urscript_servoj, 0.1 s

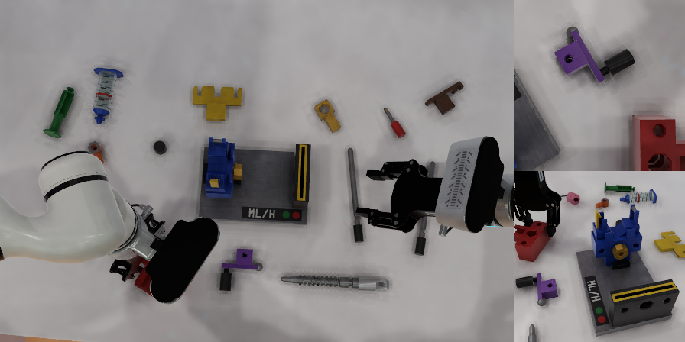R joints 20 108 -79 -67 -113 -82 95, 349 -136 78, 18 66 -73, 97 -25 0, 45. L joints -47 -91 144 89 120 74 235, 265 165 30, -1 0 -100, -86 50 0, 38. Camera 158 9 917, 25 1 -97, 4 -100 0
servoj([0.3578, 1.8870, -1.3866, -1.1767, -1.9745, -1.4281, 1.6635]) # right
rq_move(74) # right
servoj([-0.8164, -1.5953, 2.5066, 1.5481, 2.1008, 1.2862, 4.1092]) # left
rq_move(104) # left

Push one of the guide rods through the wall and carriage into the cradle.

rq_move(76) # right
servoj([-0.8000, -1.5012, 2.4663, 1.6785, 2.0730, 1.3254, 4.0614]) # left
rq_move(100) # left
